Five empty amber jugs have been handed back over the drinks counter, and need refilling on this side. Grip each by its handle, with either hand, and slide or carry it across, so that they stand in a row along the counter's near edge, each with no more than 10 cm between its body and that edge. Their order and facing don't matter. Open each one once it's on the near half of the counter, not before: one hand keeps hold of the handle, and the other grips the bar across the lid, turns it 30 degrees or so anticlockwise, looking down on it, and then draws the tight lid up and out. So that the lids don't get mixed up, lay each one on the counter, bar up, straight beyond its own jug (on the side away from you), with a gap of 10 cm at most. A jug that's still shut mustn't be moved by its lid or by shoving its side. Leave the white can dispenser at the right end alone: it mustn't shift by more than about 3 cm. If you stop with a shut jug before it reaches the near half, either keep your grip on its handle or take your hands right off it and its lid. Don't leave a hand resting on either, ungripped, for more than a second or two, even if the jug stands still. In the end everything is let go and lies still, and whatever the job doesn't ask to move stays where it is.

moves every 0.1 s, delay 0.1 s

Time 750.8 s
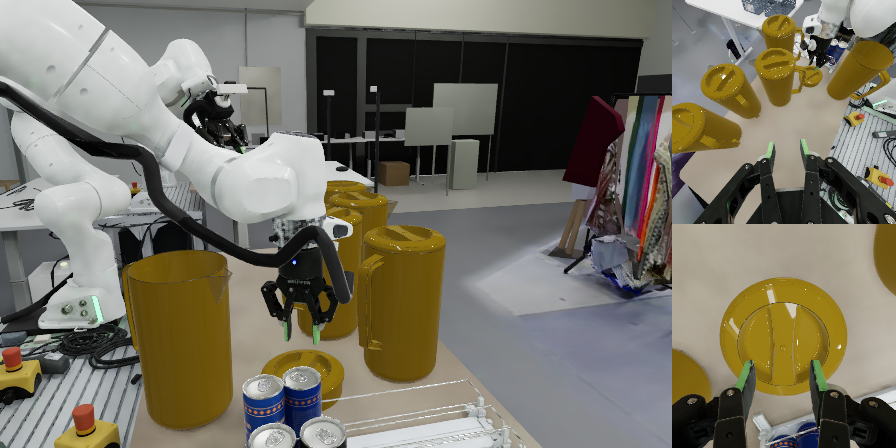C515 R488595430500600500598500481043e394486370 L443536536545579459433500426044e296497581

R493437500501502499500 L513493547500503500500
R486449503503504499500 L511494541
R482457506505506499500 L510495536500502500500
R473469513510511497500 L508496527
R467475517514515496500 L506496523500502500500
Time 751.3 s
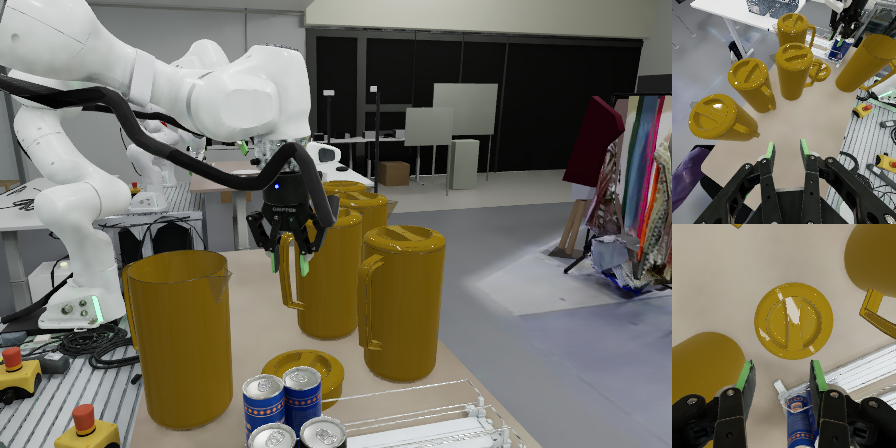C515 R481567433503599510595500470043e381485359 L449534558545579457431500428044e300496584

R469482529518518492514 L503497514
R476485538520522489514 L502498508
R483489544519522487511 L501499503
R485490542517522487500
R491493535514519488500
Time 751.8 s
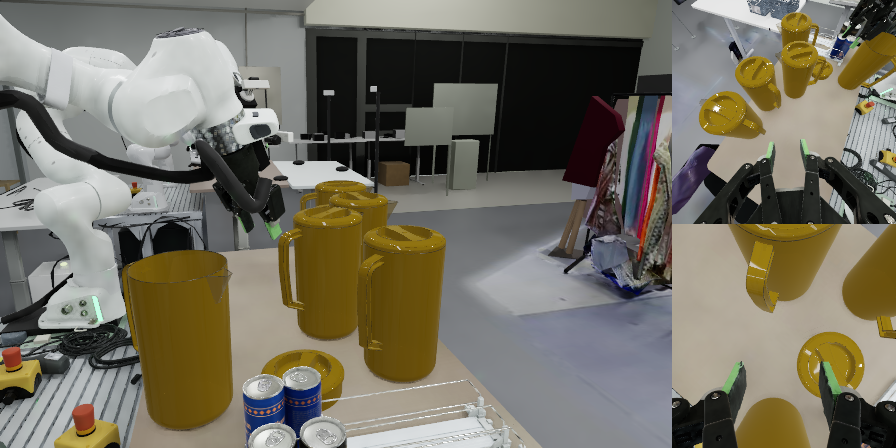C515 R469558453531588537576500436058e365488350 L450533562544579457430500429044e303495585

R493495530511516488500
R499504523508512491500
R501511518505508493500
R504513510503505497500
R504511507
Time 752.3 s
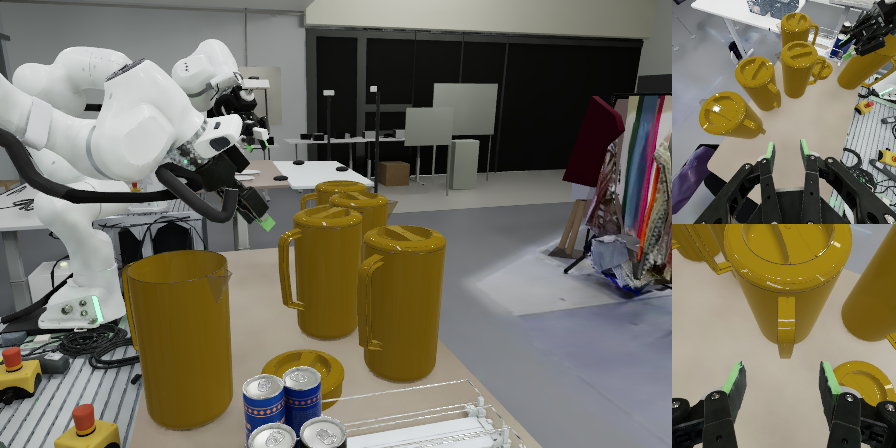C515 R468561465550577540562500422058e359488357 L450533562544579457430500429044e303495585

R502505502
hold
hold
hold
hold
